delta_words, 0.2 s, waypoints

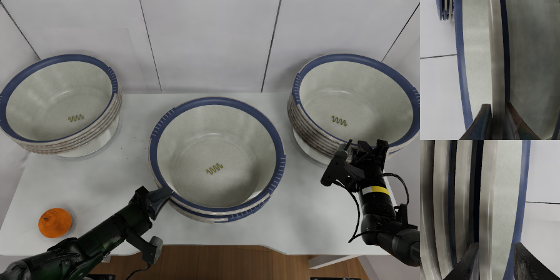R 373 588 328, 23 28 93, 7 -96 27, 20. L -108 598 212, 65 31 69, -21 95 -23, 8. Camera 804, -1 86 51, 100 1 0

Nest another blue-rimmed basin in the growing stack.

R right 1 up 2 away 4 tipaway 1 close 1 L left 3 down 21 near 3 tipnear 3 tipleft 3 close 8
